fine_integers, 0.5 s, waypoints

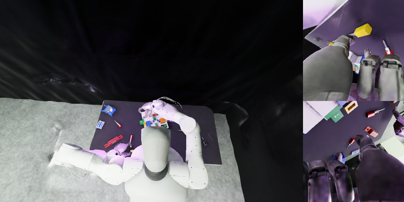R 494 132 159, -31 31 -90, -82 -57 9, 49, tips -44 -65 202, -40 -123 200, -18 -75 99, 1 -78 91, 19 -87 80. L 197 211 55, 8 -46 -88, 99 16 0, 35, tips -45 74 198, -44 120 199, -17 75 101, 3 76 93, 21 82 84. Camera -86 36 1324, 53 2 -85, 8 -100 2
49383,13197,15864,-25901,13804,6587,4903,-4400,-6527,20196,-4048,-12286,20049,-1757,-7466,9887,112,-7829,9054,1934,-8684,8012,19746,21149,5459,17699,20872,-4363,3542,-4499,7431,19790,-4422,11986,19905,-1658,7480,10082,284,7553,9271,2060,8247,8411

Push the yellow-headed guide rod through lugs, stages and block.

49370,13205,15864,-25903,13808,6563,5134,-4378,-6590,20186,-4047,-12284,20048,-1756,-7465,9888,112,-7829,9054,1933,-8685,8012,19112,21282,5240,17693,20812,-4419,3416,-4502,7426,19792,-4448,12054,19921,-1658,7480,10082,284,7553,9271,2060,8247,8411
